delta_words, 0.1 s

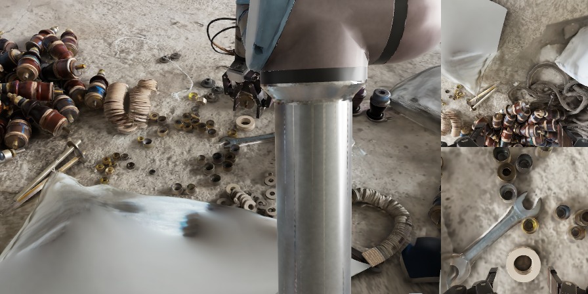R 73 663 863, 0 100 -1, -88 0 48, 62. L -489 301 354, -13 88 46, -95 2 -31, 88. Camera 714, 0 68 74, 100 0 0

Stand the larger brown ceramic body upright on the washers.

R right 34 up 73 away 12 ccw 1 open 1
